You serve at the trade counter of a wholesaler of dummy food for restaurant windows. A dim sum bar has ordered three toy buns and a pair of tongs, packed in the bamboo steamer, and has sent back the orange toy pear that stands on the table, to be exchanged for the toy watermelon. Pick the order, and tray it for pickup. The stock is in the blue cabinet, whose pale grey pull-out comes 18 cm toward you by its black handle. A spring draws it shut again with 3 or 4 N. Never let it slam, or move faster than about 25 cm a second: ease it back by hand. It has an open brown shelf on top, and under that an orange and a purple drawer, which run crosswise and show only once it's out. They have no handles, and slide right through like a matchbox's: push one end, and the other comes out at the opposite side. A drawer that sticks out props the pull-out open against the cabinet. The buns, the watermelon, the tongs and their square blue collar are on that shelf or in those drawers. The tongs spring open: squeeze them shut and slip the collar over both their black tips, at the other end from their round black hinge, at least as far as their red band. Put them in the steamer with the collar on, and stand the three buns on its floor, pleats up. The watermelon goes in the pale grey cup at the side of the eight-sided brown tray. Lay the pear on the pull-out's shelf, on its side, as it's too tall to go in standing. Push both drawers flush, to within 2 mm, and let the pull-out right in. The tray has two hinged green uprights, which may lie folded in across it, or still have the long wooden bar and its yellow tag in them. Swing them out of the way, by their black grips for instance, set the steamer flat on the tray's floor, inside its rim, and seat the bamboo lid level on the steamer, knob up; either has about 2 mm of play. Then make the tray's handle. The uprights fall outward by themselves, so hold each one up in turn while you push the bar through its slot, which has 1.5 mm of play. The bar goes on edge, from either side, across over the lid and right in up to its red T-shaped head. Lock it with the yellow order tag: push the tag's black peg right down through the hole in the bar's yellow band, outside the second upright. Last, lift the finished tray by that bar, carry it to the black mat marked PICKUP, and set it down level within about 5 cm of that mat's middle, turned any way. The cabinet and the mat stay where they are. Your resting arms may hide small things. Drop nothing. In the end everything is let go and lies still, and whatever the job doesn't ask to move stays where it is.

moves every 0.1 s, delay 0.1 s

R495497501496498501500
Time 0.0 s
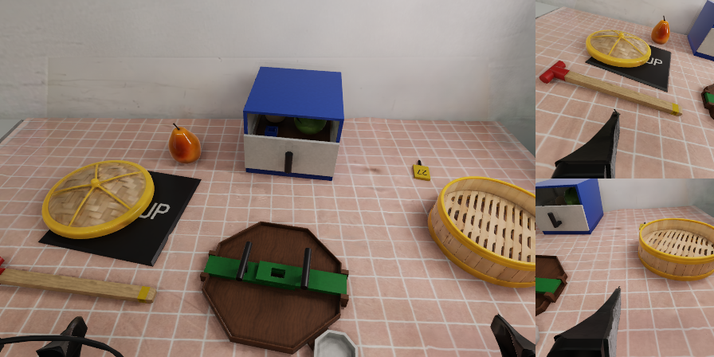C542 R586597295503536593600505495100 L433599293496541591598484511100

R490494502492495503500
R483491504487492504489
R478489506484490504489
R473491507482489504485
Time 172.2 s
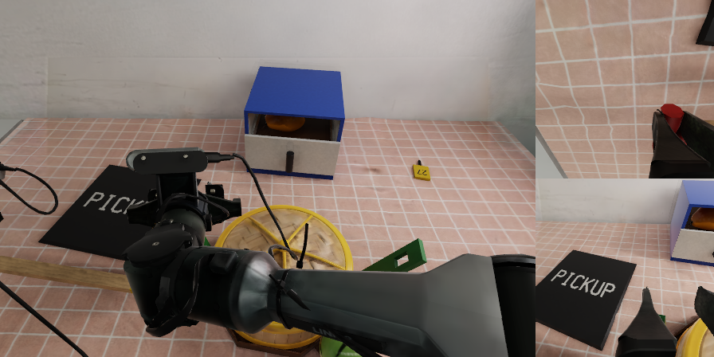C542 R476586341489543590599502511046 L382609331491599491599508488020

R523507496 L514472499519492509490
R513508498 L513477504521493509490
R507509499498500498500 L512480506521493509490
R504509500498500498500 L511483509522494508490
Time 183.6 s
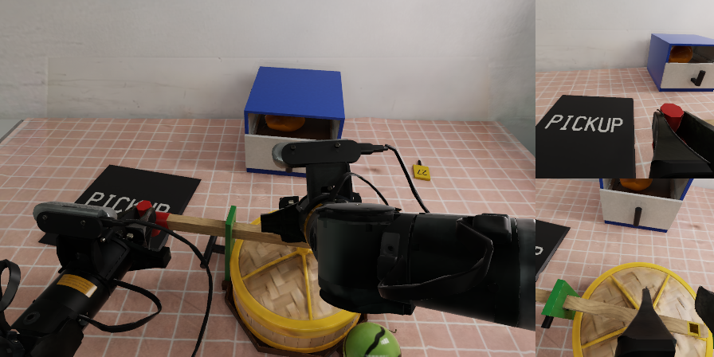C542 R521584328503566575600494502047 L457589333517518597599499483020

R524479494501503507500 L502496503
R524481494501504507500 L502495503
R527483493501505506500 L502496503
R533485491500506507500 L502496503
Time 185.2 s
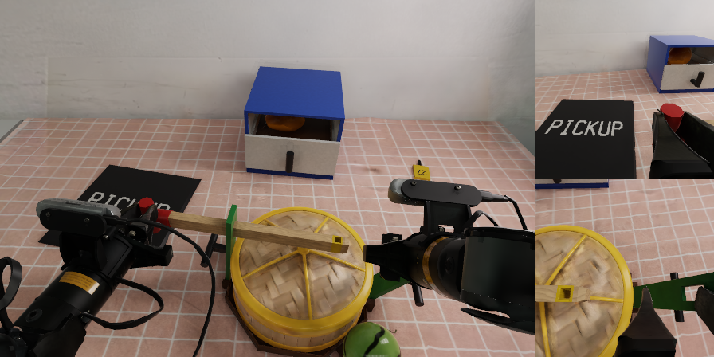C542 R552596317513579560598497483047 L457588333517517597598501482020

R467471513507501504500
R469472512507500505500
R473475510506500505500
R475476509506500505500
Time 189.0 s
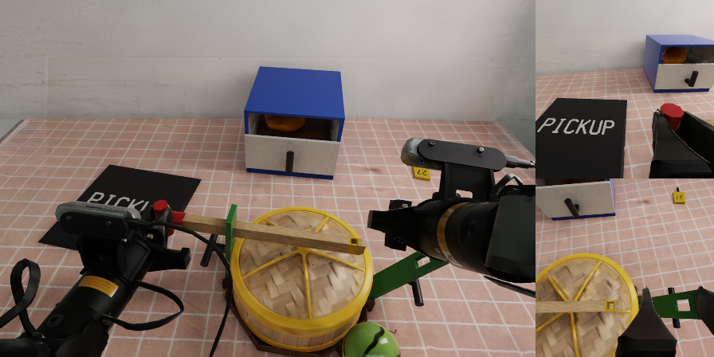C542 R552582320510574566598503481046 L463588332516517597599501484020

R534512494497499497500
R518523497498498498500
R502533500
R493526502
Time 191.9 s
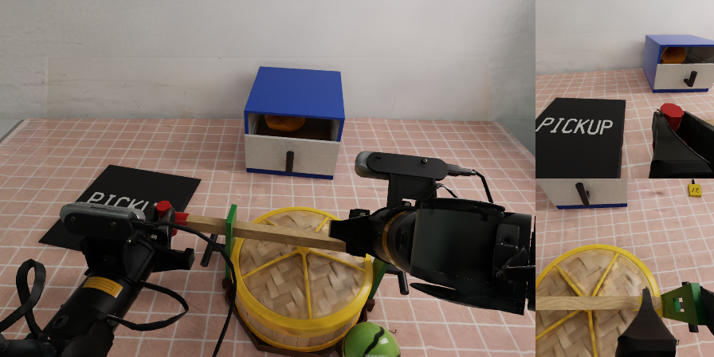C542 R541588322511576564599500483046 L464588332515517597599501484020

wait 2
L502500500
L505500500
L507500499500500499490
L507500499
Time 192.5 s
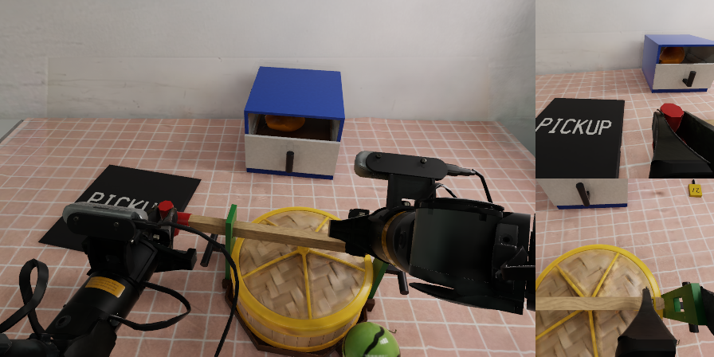C542 R541588322511576564599500483046 L465588332516517597599501484020

L504500499
hold
hold
hold
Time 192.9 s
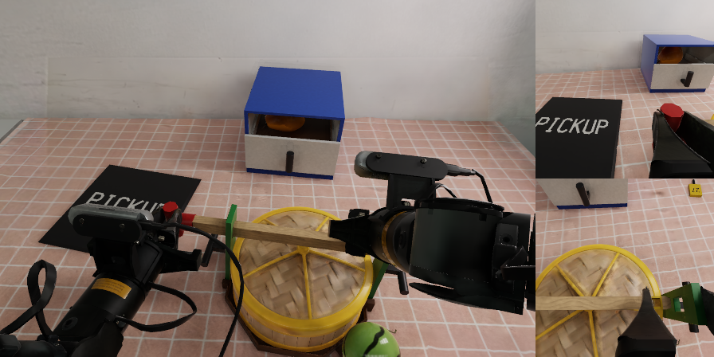C542 R541588322511576564599500483046 L467588332516517597599501484020

hold
L502499499
L503499498
L506499498
L508499499
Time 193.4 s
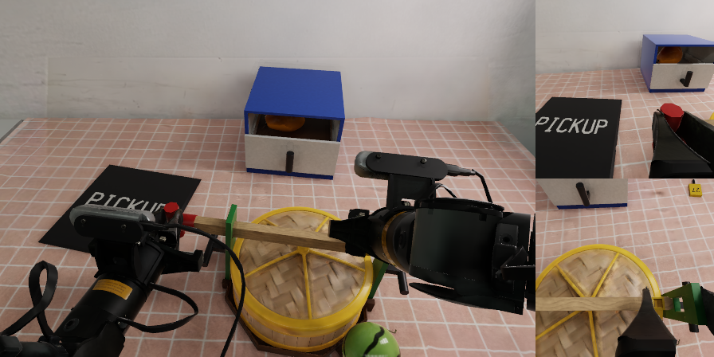C542 R541588322511576564599500483046 L467588331516517597599501484020

L508499499
L508499499
L507499499
L508499499
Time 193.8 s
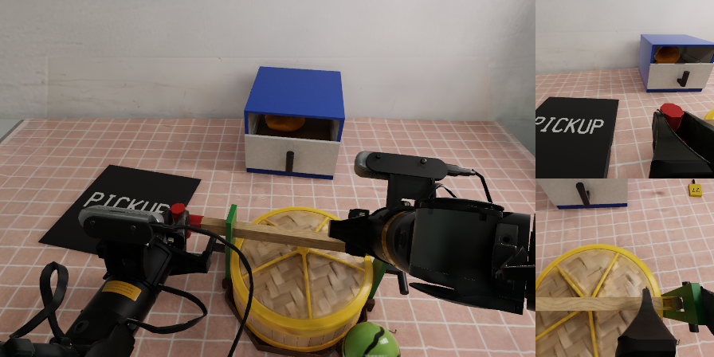C542 R541588322511576564599500483046 L470588331516518597599501484020

L505499499
L503499500
hold
hold
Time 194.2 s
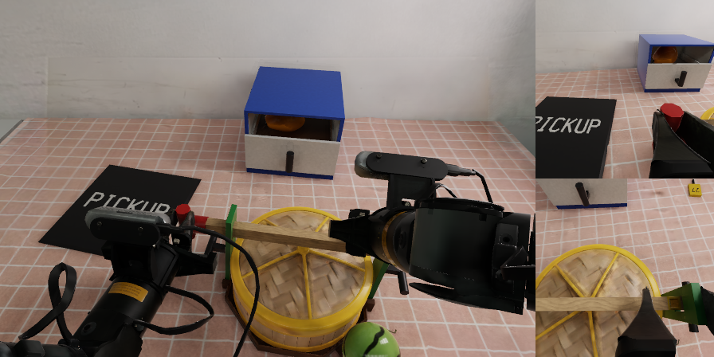C542 R541588322511576564599500483046 L472588330515518597599501484020

hold
L505499499
L509499499
L510499499
L507499499
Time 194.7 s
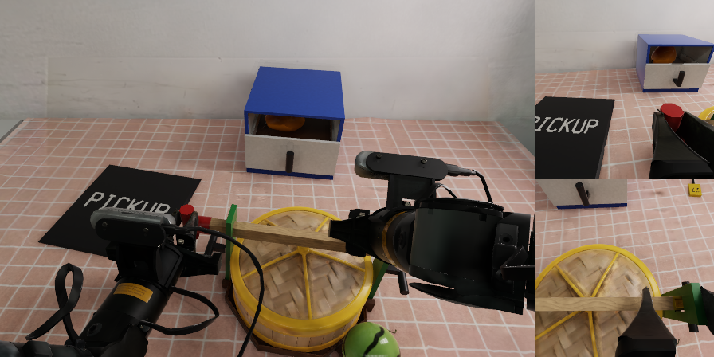C542 R541588322511576564599500483046 L473588330515517597599501484020

L506499499
L507499499
L508499499
L508499499
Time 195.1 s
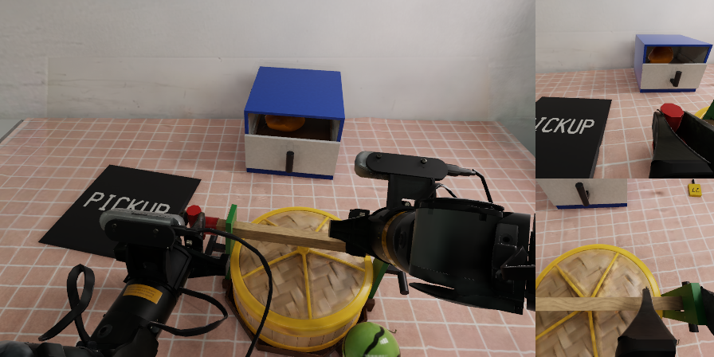C542 R541588322511576564599500483046 L476588330515517597599501484020

L505499499
L502499500
hold
hold
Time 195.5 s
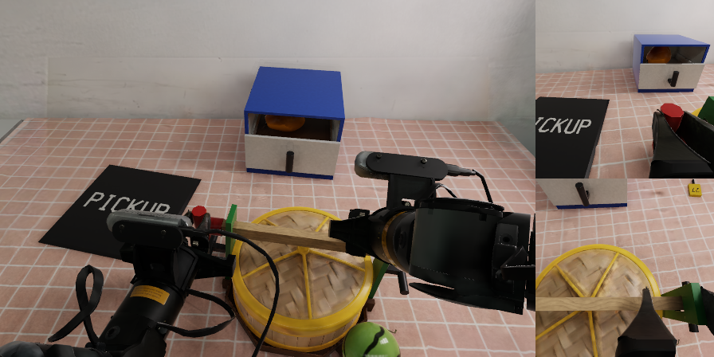C542 R541588322511576564599500483046 L478588330515517597599501484020

hold
L500499500500500499517
L500499500500500499517
L500499500500500500514
L500504499
R502495499 L500505498
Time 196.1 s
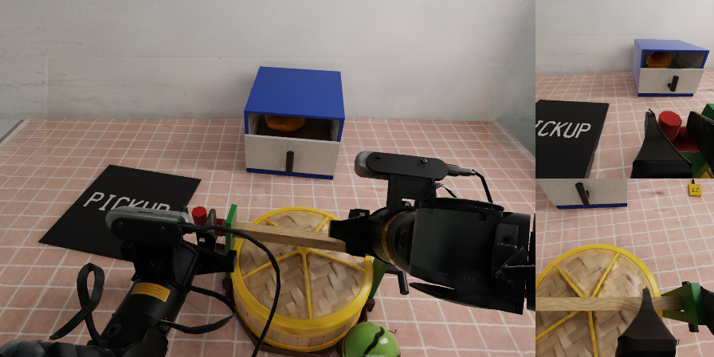C542 R541588322511576564599500483046 L478586330515515598599500485035

R505490499 L500505498
R505476499 L500505498
R505463499 L500505498
R505469499 L499504499
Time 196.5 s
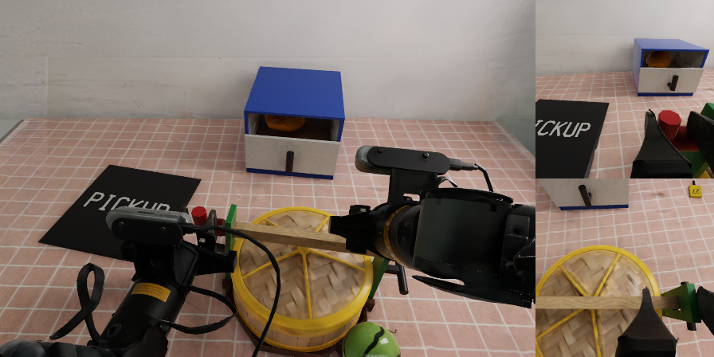C542 R541584321510576564599500484046 L478587330515516598599500485035

R514488510499503499500 L498500492
R522505521497505498500 L497496485
R527512528497506498500 L496493481
R525516532497504498500 L495492480
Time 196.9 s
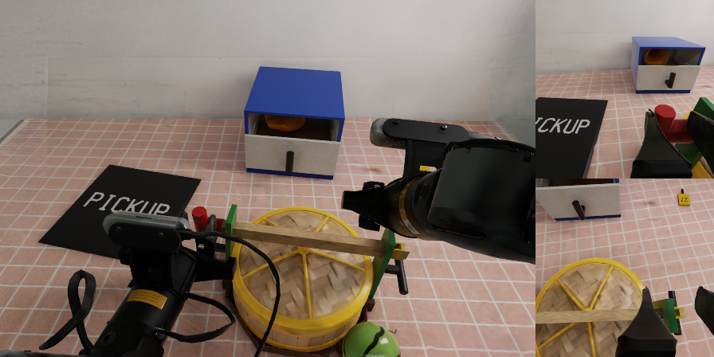C542 R546580325514577562598499479046 L478586327516517597599500484035

R523516533498503499500 L494492480
R522516534498503499500 L494491481
R522516534498502499500 L494493488
R523516534499502499500 L495494495
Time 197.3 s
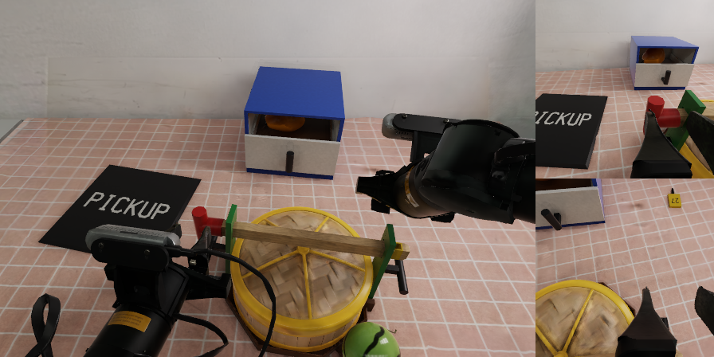C542 R554586336519579559596497474046 L477584320517518597599500483035

R523515534499502500500 L496496499
R523515534500501500506 L498496500
R523514535500501500506 L498497500
R523515534 L498496500
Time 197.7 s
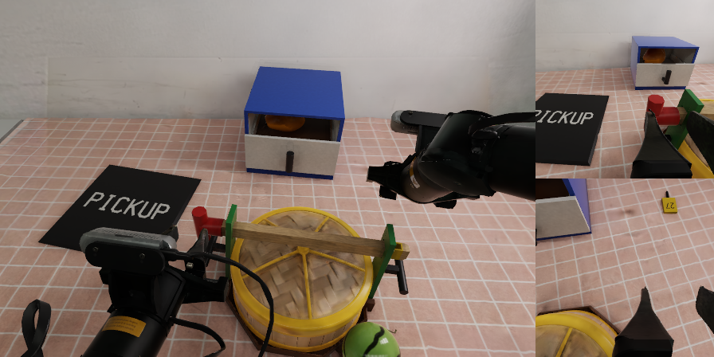C542 R562592347521579557595496471050 L477584319516518597599500484035

R523515535 L498497501
R523514535501500501500 L499498500
R523514534
R523514535502499501500
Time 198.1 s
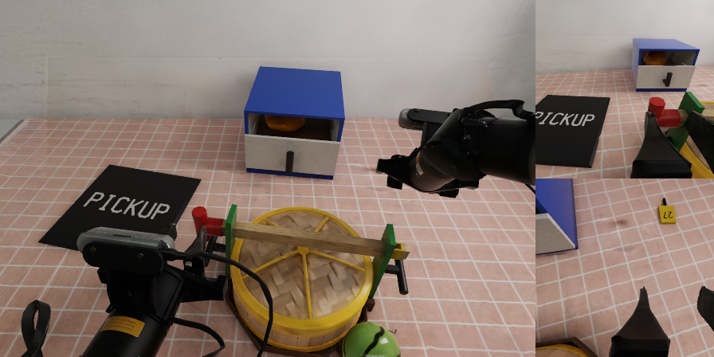C542 R570597358522580556595496469052 L476583320515517597599500484035

R524514535503498501500
R523513535503498501500
R523513535504498501500
R523513535504498501500
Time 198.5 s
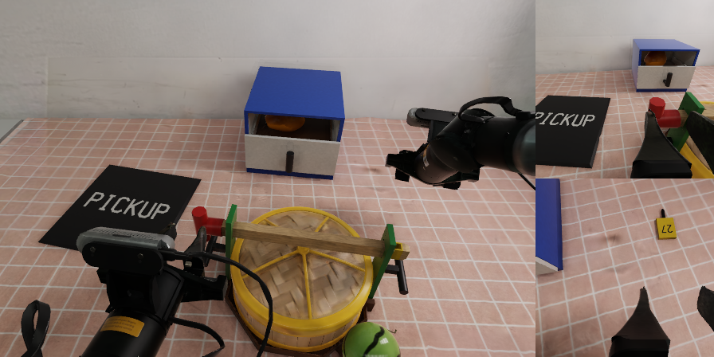C542 R578603369521579558595497470052 L476583320515516597599500484035

R524512535505498500500
R524512535505497500500
R524512535506497500500
R522510533506497500500
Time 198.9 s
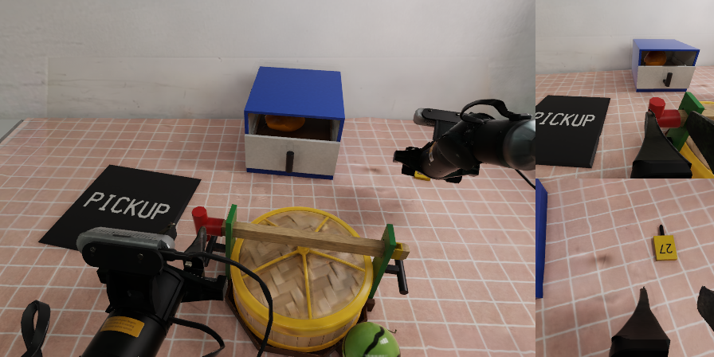C542 R586609380519577561596499471052 L476583319515516597599500484035

R516506524505497500500
R513504521504497500500
R511503519504498499500
R511503518504498499500
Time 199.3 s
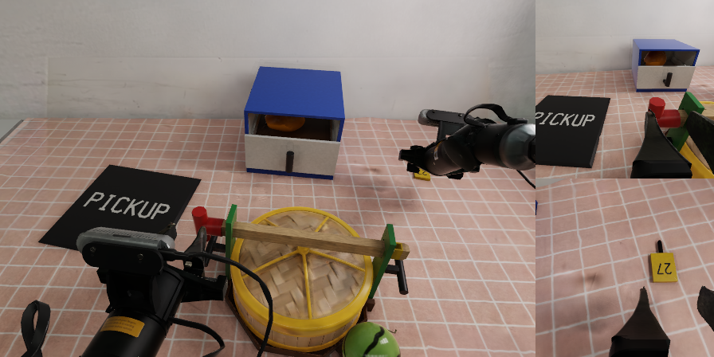C542 R591613388518575564596500473052 L476583319515516597599500484035

R510502515504498500500
R509501513504498499500
R508499511504499499500
R506499510503499500500
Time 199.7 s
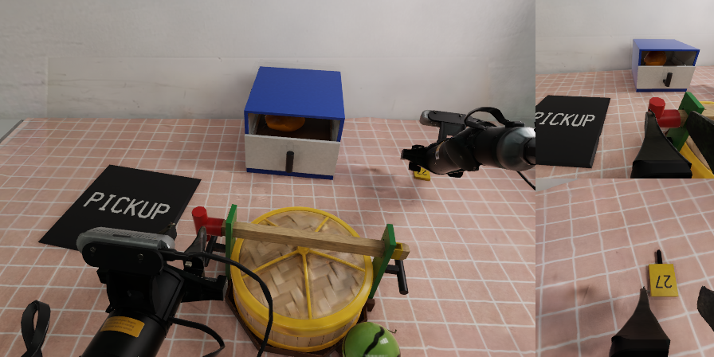C542 R594615392517573566597500475052 L476583319515516597599500484035

R507498510503499500500
R507498510503499500500
R507499509503499500500
R504498506
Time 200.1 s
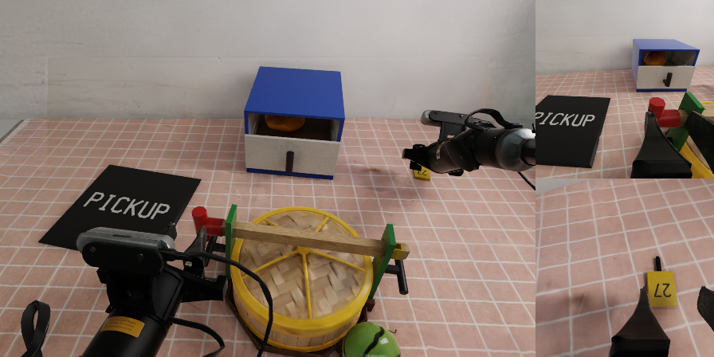C542 R596616394517572568597500475052 L476583319515516597599500484035

R503497504
R501496503
R501496503
R502496502
R502496502
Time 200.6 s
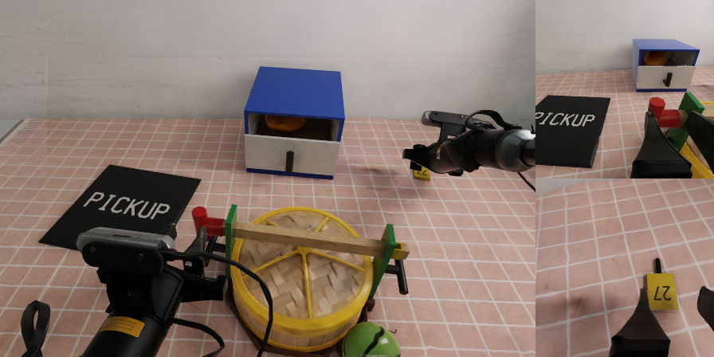C542 R596616395517571568597500476052 L476583319515516597599500484035

R502496502
R501497501
R500498501
hold
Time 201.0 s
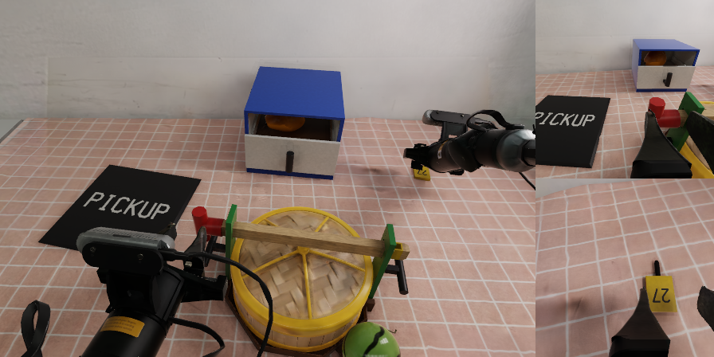C542 R597616395517571569597500476052 L476583319515516597599500484035

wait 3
R502512506
R503526512
R503526511
R503524506499501500500
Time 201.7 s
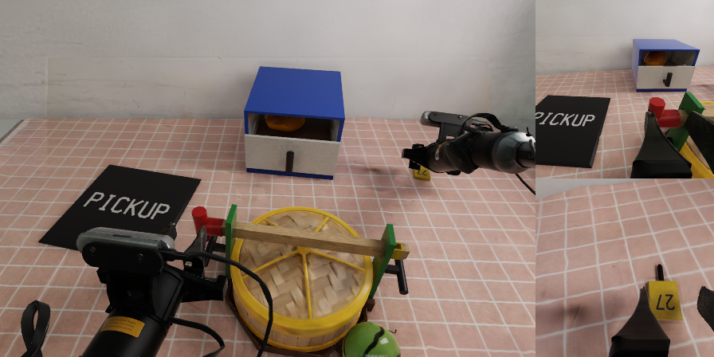C542 R597619398516570570597501476052 L476583319515516597599500484035

R503517504
R502510504
R502507504
R501505502500500499490
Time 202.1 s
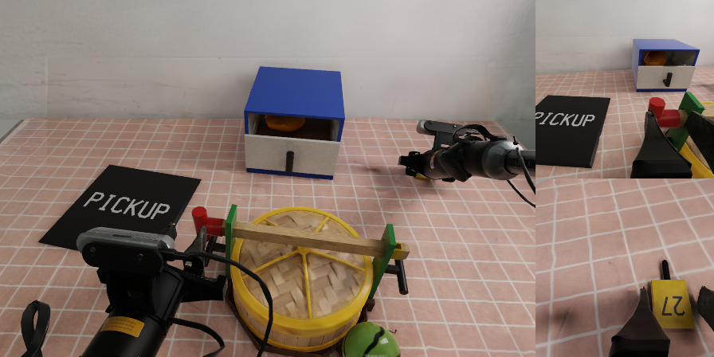C542 R598624400517570569597501475052 L476583319515516597599500484035

R501504501500500499490
R501503500500500499481
R500503499499500499481
R500504499499500500481
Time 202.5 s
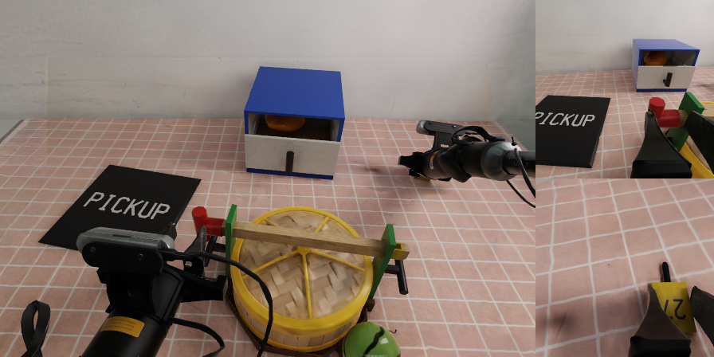C542 R598625400517570570597501475035 L476583319515516597599500484035

R500504499499500500481
R500503499499500500490
R500503499499500500490
R500494499499500500490
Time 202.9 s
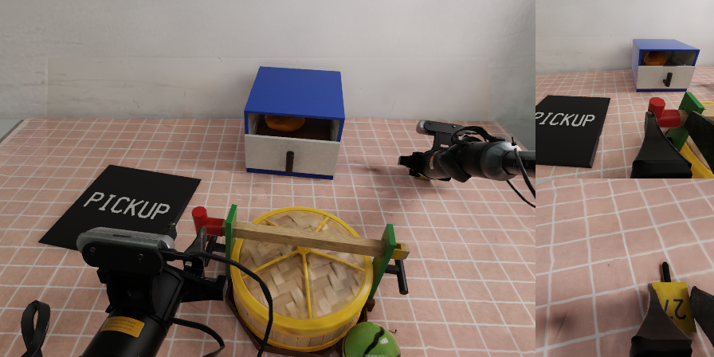C542 R598625400517570570597501476035 L476583319515516597599500484035

R500485498
R501473498
R501460498
R501464500
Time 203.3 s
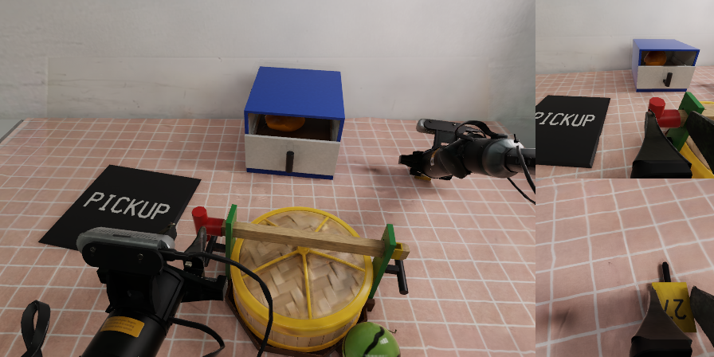C542 R598623399517571568597500476035 L476583319515516597599500484035

R501474501
R501486500
R501492499
R501492499
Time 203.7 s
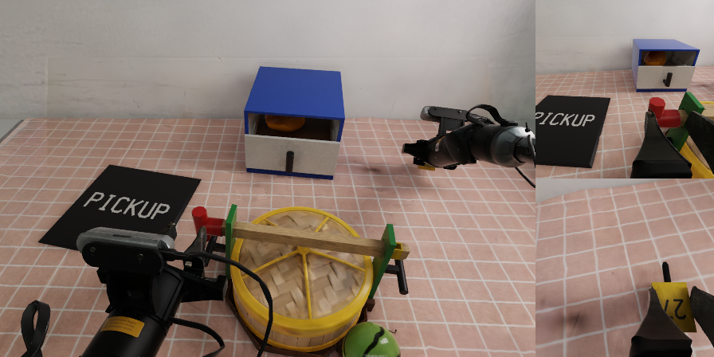C542 R598617400516571568597501476035 L476583319515516597599500484035

R501492499
R501492500
R501494500
R501497500
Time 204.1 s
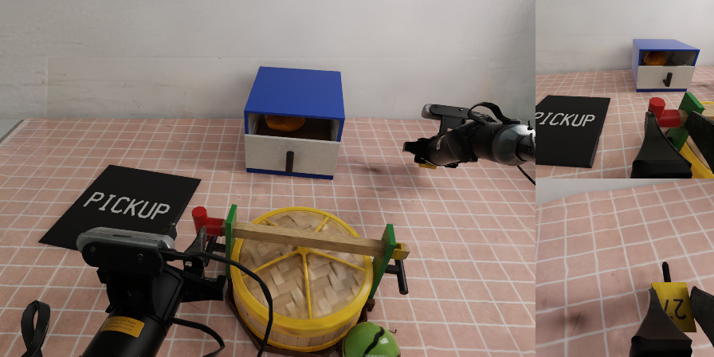C542 R598615400517571569597500476035 L476583319515516597599500484035

hold
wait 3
R494496489499505505490
R489492479498509511490
R483489470496513516490
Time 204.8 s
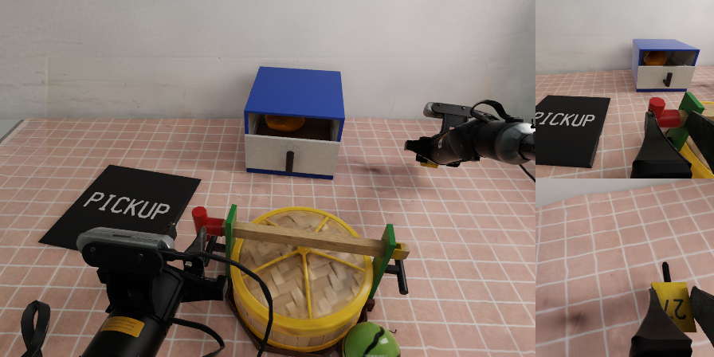C542 R598613398517571568596502473035 L476583319515516597599500484035

R479491466494514519490
R476493464493514520490
R477494463492514520490
R478494463492514520490
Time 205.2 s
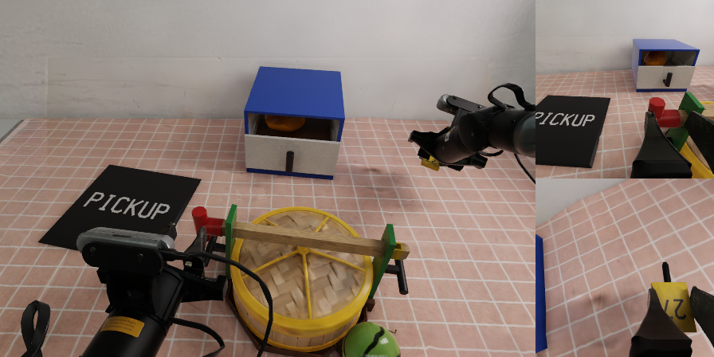C542 R593607388514577563589519458035 L476583319515516597599500484035

R478494463492514519490
R477494463492514519490
R477494463491514519490
R478494463491514520490
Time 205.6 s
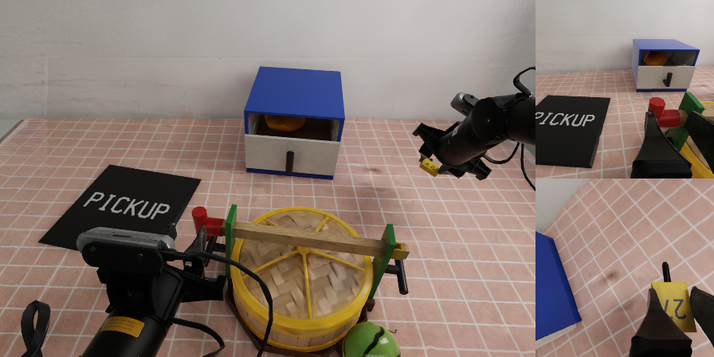C542 R587602377507583556575533442035 L476583319515516597599500484035

R478494463491514520490
R478494462490513520490
R477494462490513519490
R477494462489512519490
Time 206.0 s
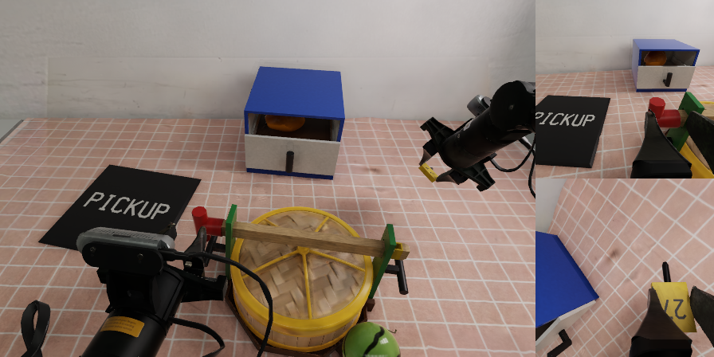C542 R581597367497587549557542429035 L476583319515516597599500484035

R478494463489512519490
R478494463489512520490
R478494463489512520490
R479493462488512520490
